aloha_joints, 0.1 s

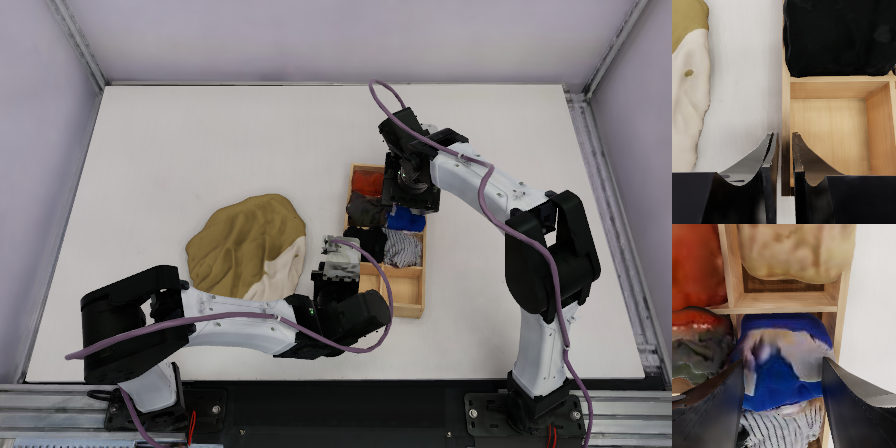R joints 29 111 87 -46 12 33, 372 -116 74, 39 -3 -92, -9 -100 -1, 50. L joints -73 94 46 -5 -56 -49, 219 13 62, 89 -8 -45, -9 -100 1, 6. Camera -171 13 947, 50 1 -87, 2 -100 0
[-1.280, 1.645, 0.800, -0.086, -0.973, -0.852, 0.07, 0.509, 1.940, 1.519, -0.811, 0.210, 0.570, 0.58]

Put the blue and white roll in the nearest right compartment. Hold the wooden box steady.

[-1.280, 1.645, 0.800, -0.086, -0.973, -0.852, 0.00, 0.507, 1.890, 1.498, -0.806, 0.211, 0.568, 0.10]
